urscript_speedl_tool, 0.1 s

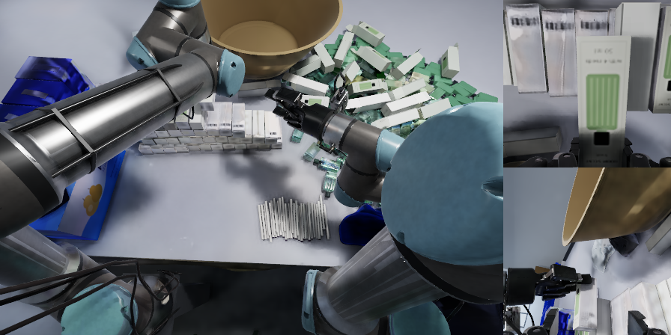R 47 502 424, -73 24 64, 34 94 3, 68. L -141 554 564, 0 96 26, -100 0 0, 38. Camera 750, -2 91 42, 100 2 0

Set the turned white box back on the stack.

speedl(in_tool([0.003, 0.009, -0.004, -0.02, 0.03, 0.17]), a=5) # right
rq_move(56) # right
speedl(in_tool([0.003, 0.003, -0.003, 0.00, 0.00, 0.00]), a=5) # left
rq_move(255) # left
